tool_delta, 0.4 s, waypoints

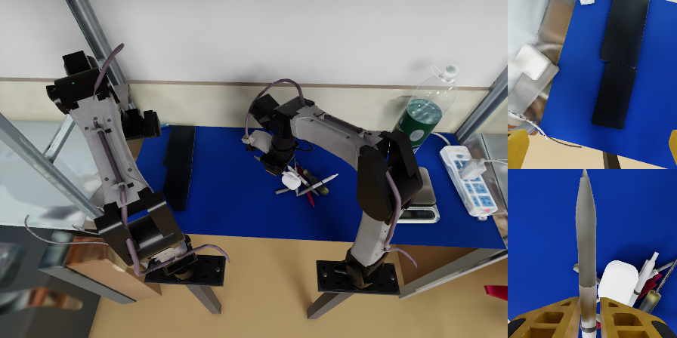R 59 708 466, -7 99 10, 52 -5 86, 11. L -299 549 453, -8 91 40, 98 0 21, 94. Camera 828, 0 84 54, 100 1 0

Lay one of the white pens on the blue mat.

R550430528499488564495 L500500500
